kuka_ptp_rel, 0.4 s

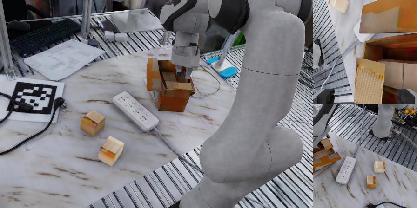R joints -16 27 -13 -109 3 102 -52, 439 -231 172, -52 24 -82, 75 -33 -57, 74. Camera -90 470 815, 47 -54 -69, -56 -79 24

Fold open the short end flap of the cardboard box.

PTP_REL {A1 -0.02, A2 -0.05, A3 0.02, A4 -0.05, A5 -0.02, A6 0.02, A7 0.00}
GRIP(75.6)
